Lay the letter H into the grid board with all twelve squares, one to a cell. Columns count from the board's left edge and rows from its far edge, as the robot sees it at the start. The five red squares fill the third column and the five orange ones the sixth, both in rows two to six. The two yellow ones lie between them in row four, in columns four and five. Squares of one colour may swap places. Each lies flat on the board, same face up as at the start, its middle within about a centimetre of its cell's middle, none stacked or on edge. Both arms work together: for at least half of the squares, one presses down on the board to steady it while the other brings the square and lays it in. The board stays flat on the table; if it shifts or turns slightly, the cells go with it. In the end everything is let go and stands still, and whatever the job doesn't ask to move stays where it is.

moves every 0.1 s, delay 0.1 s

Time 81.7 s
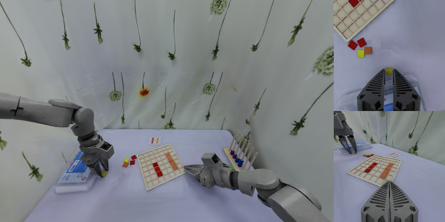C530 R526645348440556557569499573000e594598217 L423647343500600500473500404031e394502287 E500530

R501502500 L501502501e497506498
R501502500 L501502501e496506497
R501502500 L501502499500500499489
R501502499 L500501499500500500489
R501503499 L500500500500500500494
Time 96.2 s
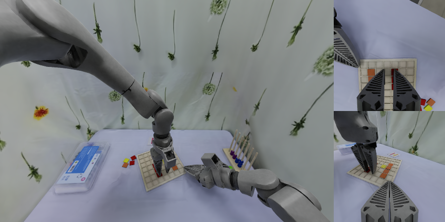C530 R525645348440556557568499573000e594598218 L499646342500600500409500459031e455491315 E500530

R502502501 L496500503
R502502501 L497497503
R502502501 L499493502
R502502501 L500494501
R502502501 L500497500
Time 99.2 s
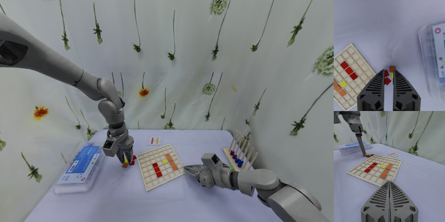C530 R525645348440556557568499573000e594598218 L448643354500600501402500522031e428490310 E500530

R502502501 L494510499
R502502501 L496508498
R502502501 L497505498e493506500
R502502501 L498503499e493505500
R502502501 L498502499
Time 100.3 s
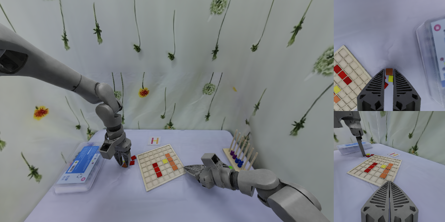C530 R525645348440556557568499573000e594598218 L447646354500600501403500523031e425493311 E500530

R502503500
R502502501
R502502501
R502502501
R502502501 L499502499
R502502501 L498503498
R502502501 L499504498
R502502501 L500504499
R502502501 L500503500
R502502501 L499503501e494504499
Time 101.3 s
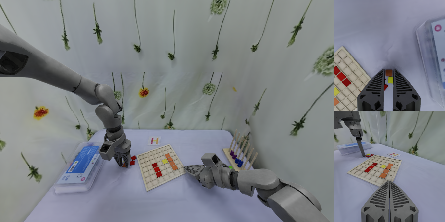C530 R525645348440556557568499573000e594598218 L446647353500600500403500524031e425494311 E500530

R502502501 L499502501500500499489e494504499
R502502500 L499502499500500499489
R502503500 L499501499500500500494
R502502501
R502502501
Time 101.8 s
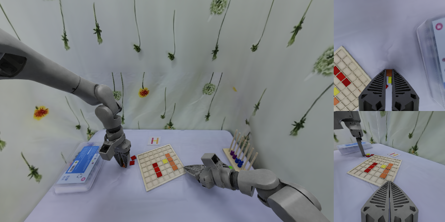C530 R525645348440556557568499573000e594598218 L446647353501600501403501524020e424495311 E500530

R502502501
R502502501 L502493500500499500500
R502502501 L504485501
R502502501 L519483509500494500500
R502502501 L533485513500489500500
R502502501 L550490522501485500500
R502502501 L559495525501482500500
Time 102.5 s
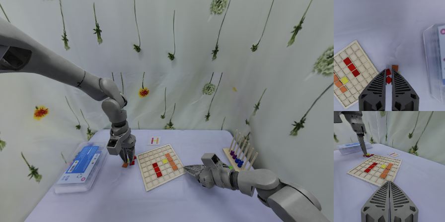C530 R525645348440556557568499573000e594598218 L455641356501600500401501512020e429493312 E500530

R502502500 L563499527501480501500
R502503500 L563502526500480501500
R502502501 L563504525500481500500
R502502501 L564505525500481500500
R502502501 L554508520500483501500
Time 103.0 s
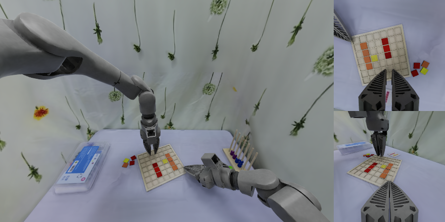C530 R525645348440556557568499573000e594598218 L486640369501600501403501475020e449498318 E500530

R502502501 L545510516500487501500
R502502501 L528511509500492500500
R502502501 L518510505500496499500
R502502501 L509508501
R502502501 L506507500
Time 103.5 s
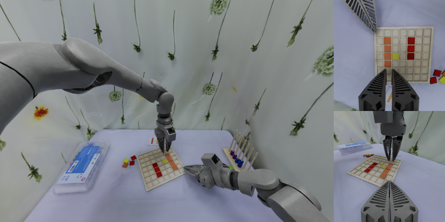C530 R525645348440556557568499573000e594598218 L501644375500600501409500459020e461507321 E500530

R502503500 L504504500
R502503500 L504501501
R502502501 L503500502
R502502501 L503500502
R502502501 L503500501
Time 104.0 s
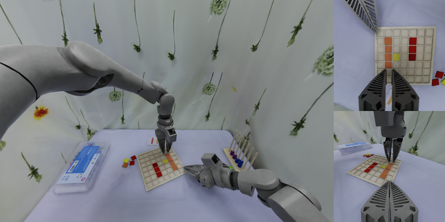C530 R525645348440556557568499573000e594598218 L501645375500600500409500459020e462508321 E500530

R502502501 L503499500
R502502501 L502500500
R502502501
R502502501
R502502500
R502503500
R502502501
R502502501
R502502501 L498495500500500500512
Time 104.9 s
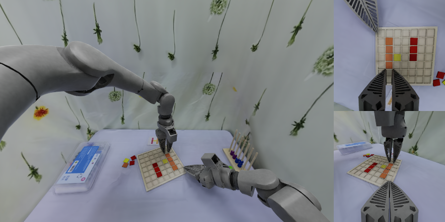C530 R525645348440556557568499573000e594598218 L502645375501600501409501459020e462508321 E500530

R502502501 L496490499500501500512
R502502501 L481488494500506500508
R502502501 L467490489500511500500
R502502501 L448493482500516501500
R502502500 L439494477500519500500
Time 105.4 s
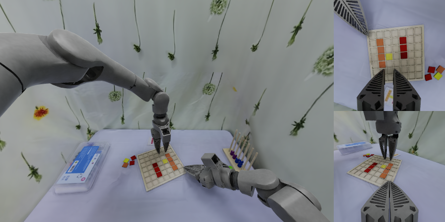C530 R525645348440556557568499573000e594598218 L491641371500600502404500473031e453501319 E500530

R502503500 L436495474499520499500
R502502501 L437496474499520499500
R502502501 L437498473499520500500
R502502501 L437499472499519500500
R502502501 L448503476499516499500
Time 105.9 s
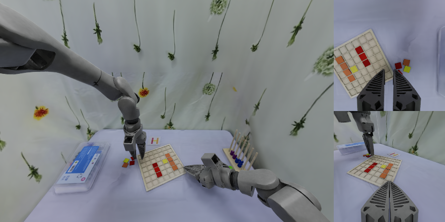C530 R525645348440556557568499573000e594598218 L462641360499600502400499507031e435493314 E500530

R502502501 L459506480498512499500
R502502501 L474509486498507499500
R502502500 L484510491499504500500e485507497
R502503500 L492508494
R502502501 L497507494
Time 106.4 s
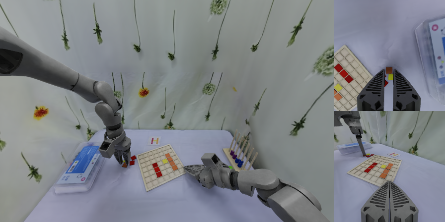C530 R525645348440556557568499573000e594598218 L447644354500600502403500524031e424493310 E500530

R502502501 L498504496
R502502501 L499503498
R502502501 L499502499
R502502501 L498501499
R502502501
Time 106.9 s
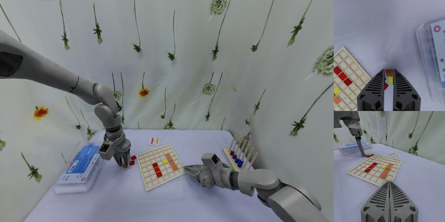C530 R525645348440556557568499573000e594598218 L446646353501600501403500524031e423494310 E500530

R502502501
R502503500
R502503500
R502502501
R502502501
R502502501
R502502501
R502502501
R502502500 L500502500500499500500
R502503500 L499504500500498500500
R502502501 L500504500
R502502501 L501504500
R502502501 L501503503
R502502501 L502502504
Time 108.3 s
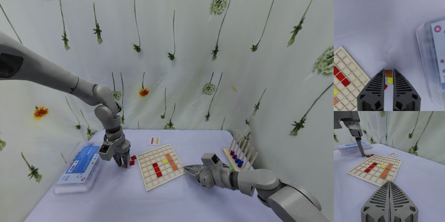C530 R525645348440556557568499573000e594598218 L445647353500600501403500523031e423495310 E500530

R502502501 L503502503
R502502501 L504501501
R502502500 L504501500499500499489
R502503500 L504501499499500499489
R502502501 L503501499500500499494
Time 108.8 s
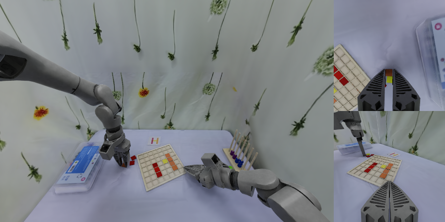C530 R525645348440556557568499573000e594598218 L445647354500600501403500522024e423496311 E500530

R502502501 L503500499
R502502501 L503500499
R502502501 L502500499
R502502501 L504493500
R502502500 L506485501499498500500
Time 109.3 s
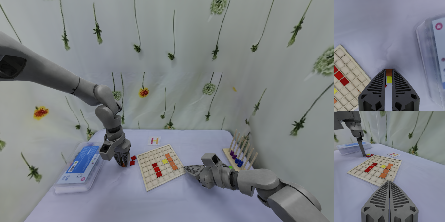C530 R525645348440556557568499573000e594598218 L446647354500600501403500523022e424495311 E500530

R502502500 L518483508500493500500
R502502501 L531485515501490500500
R502502501 L546490523501486501500
R502502501 L556495527500482501500
R502502501 L560500527500481501500
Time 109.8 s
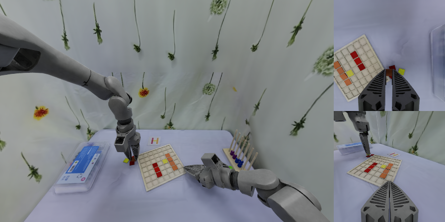C530 R525645348440556557568499573000e594598218 L465640361502600500400502500022e434494314 E500530

R502502501 L560503526501481502500
R502502500 L560504525501480502500
R502502500 L561505524500480501500
R502502501 L550509520500484501500
R502502501 L541511516500487501500
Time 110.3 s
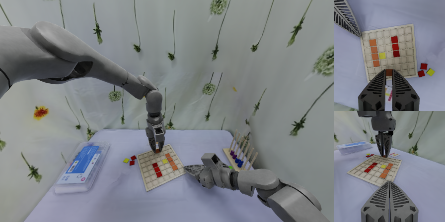C530 R525645348440556557568499573000e594598218 L495640373501600501406501467022e454502320 E500530

R502502501 L526512510500492501500
R502502501 L516511505500495500500
R502502501 L506509501
R502502500 L502507501
R502503500 L500504501
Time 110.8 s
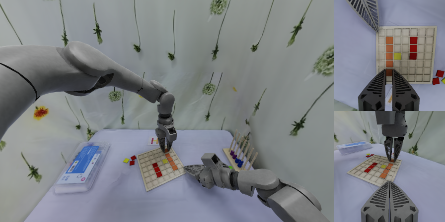C530 R525645348440556557568499573000e594598218 L502644376501600501409501459022e462509321 E500530

R502502501
R502502501
R502502501
R502502501
R502502501
R502502500
R502502500
R502502501
R502502501
R502502501
R502502501
R502502501
R502502500 L500502500
R502502500 L500503499
R502502501 L500503500
R502502501 L500502500
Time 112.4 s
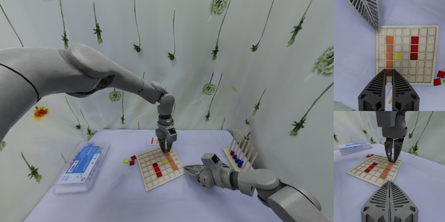C530 R525645348440556557568499573000e594598218 L502645376501600501409501458022e462509321 E500530

R502502501 L500502499500501501510
R502502501 L500501500500501500510
R502502501 L499501500500500500507
R502502500
R502502500
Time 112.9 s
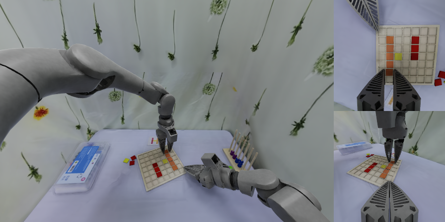C530 R525645348440556557568499573000e594598218 L503646376500600501409501459030e461509321 E500530

R502502501
R502502501 L498494499
R502502501 L496488499
R502502501 L484486496500502500500
R502502501 L473488491500504500500
R502502500 L459492486500506500500
R502503500 L452493482500506500500
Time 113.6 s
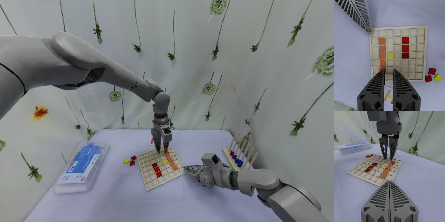C530 R525645348440556557568499573000e594598218 L495642373500600501407500463030e455503320 E500530

R502502501 L448495480500506500500
R502502501 L450495480500507499500
R502502501 L450497480500507499500
R502502500 L451498480500507499500
R502502500 L459502483499506499500
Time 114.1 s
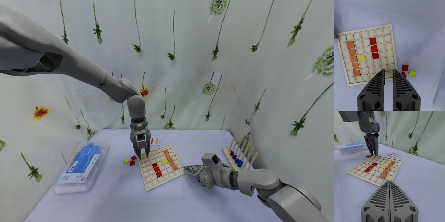C530 R525645348440556557568499573000e594598218 L468641363499600501403500474030e438495315 E500530

R502502501 L468505486499504499500
R502502501 L480508491
R502502501 L489509494500501499500
R502502501 L496507497
R502502501 L499507497
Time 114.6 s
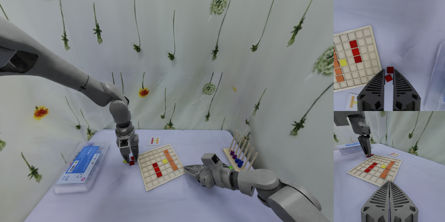C530 R525645348440556557568499573000e594598218 L456644358500600501402501480030e429494312 E500530

R502502500 L500504499
R502503500 L500502500
R502502501
R502502501
R502502501
R502502500
R502502500
R502502501
R502502501
R502502501
R502502501
R502502501
R502502500
R502503500 L499503500
R502502501 L498505500
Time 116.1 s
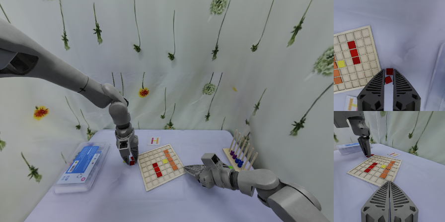C530 R525645348440556557568499573000e594598218 L456646357501600501402501480030e429495313 E500530

R502502501 L498504500
R502502501 L499503500
R502502501 L499502500
R502502500 L499502500
R502502500 L499502500500500501490
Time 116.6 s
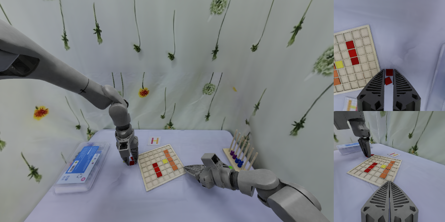C530 R525645348440556557568499573000e594598218 L456647357501600501402501480030e429495313 E500530

R502502501 L499501500500500501490
R502502501 L500501500500500500494
R502502501
R502502501
R502502500
R502502500 L503493500
R502502501 L506485500500499500500
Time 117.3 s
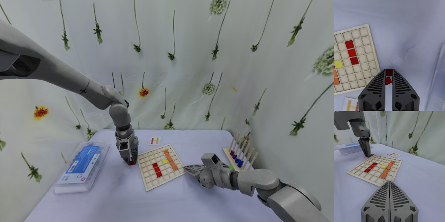C530 R525645348440556557568499573000e594598218 L456647358500600501402500480022e431495313 E500530

R502502501 L530482503500493500500
R502502501 L552484506500489500500
R502502501 L561494506500488500500
R502502500 L559505504499488500500
R502502500 L543509502500492500500
